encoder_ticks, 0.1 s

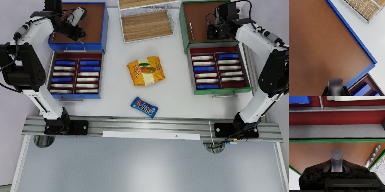R joints 14 105 82 -32 8 10, 464 -303 149, 57 2 -82, -4 100 -1, 21. L joints 1 105 84 -42 21 30, 447 349 158, 43 -34 -84, -58 -82 3, 17. Camera -162 28 898, 35 1 -94, 1 -100 0
2210,3241,2980,1679,2134,2157,21,2061,3245,3008,1573,2284,2395,17

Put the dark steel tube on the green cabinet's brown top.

2188,3323,3115,1670,2112,2130,9,2052,3330,3136,1582,2224,2297,4
